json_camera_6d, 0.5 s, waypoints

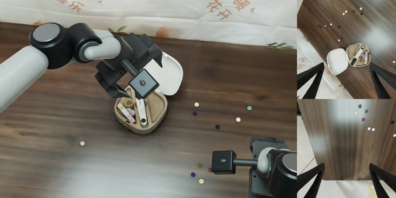R 228 167 966, 0 42 91, 12 -90 42, 89. L -13 -43 994, 45 41 79, -73 68 6, 89. Camera 1118, 0 -42 -91
{"right": {"position": [0.228, 0.167, 0.966], "rotation": [-0.993, -0.110, 0.047, 0.119, -0.900, 0.418], "gripper": 0.089}, "left": {"position": [-0.013, -0.043, 0.994], "rotation": [0.518, 0.605, -0.605, -0.729, 0.682, 0.058], "gripper": 0.089}}

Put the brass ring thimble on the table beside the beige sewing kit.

{"right": {"position": [0.228, 0.167, 0.966], "rotation": [-0.993, -0.110, 0.047, 0.119, -0.900, 0.418], "gripper": 0.089}, "left": {"position": [-0.057, -0.011, 1.034], "rotation": [0.596, 0.673, -0.439, -0.788, 0.595, -0.158], "gripper": 0.089}}
